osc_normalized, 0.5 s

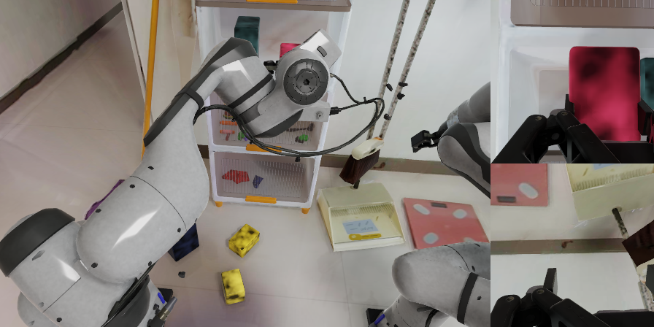R 350 -432 408, 50 1 -87, -1 100 0, 89. L 356 -15 639, 93 2 -36, -2 100 0, 60. Camera -424 30 1002, 74 7 -66, 9 -100 1

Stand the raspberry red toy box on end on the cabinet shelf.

[0.000, 0.000, 0.000, 0.000, 0.000, 0.000, -1.00, 0.367, 0.001, -0.013, 0.006, -0.007, -0.008, 0.56]
